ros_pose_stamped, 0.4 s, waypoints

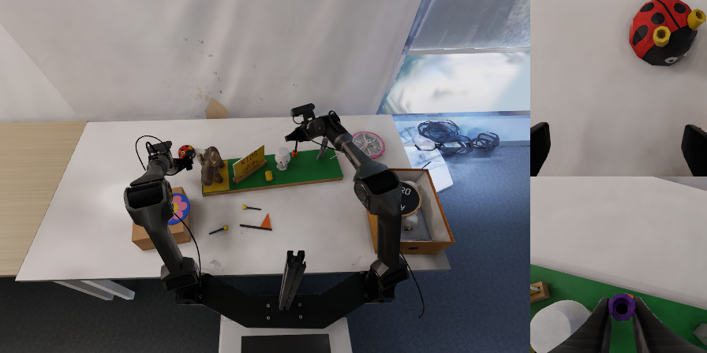R 512 -76 175, 52 28 -81, 41 -91 -5, 15. L 432 415 74, 48 14 -87, 30 -95 1, 97. Camera -196 46 966, 55 1 -84, 0 -100 -1
right_pose: {position: {x: 0.5119, y: -0.0756, z: 0.1750}, orientation: {x: -0.930, y: -0.193, z: -0.298, w: 0.091}}
right_gripper: {position: 0.0155}
left_pose: {position: {x: 0.4317, y: 0.4148, z: 0.0738}, orientation: {x: -0.954, y: -0.151, z: -0.258, w: 0.033}}
left_gripper: {position: 0.0965}

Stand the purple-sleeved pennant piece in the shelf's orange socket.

right_pose: {position: {x: 0.5210, y: -0.0716, z: 0.1716}, orientation: {x: -0.913, y: -0.224, z: -0.330, w: 0.083}}
right_gripper: {position: 0.0000}
left_pose: {position: {x: 0.4342, y: 0.4117, z: 0.0710}, orientation: {x: -0.954, y: -0.147, z: -0.259, w: 0.033}}
left_gripper: {position: 0.0978}
